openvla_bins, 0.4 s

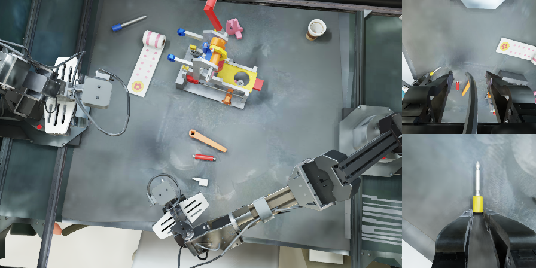R -76 189 888, -29 -24 93, 82 -55 11, 12. L -249 -54 694, 23 20 95, 8 -98 18, 48. Camera 919, 1 -19 -98

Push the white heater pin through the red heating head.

128 127 128 128 128 128 0 128 128 128 128 128 128 206
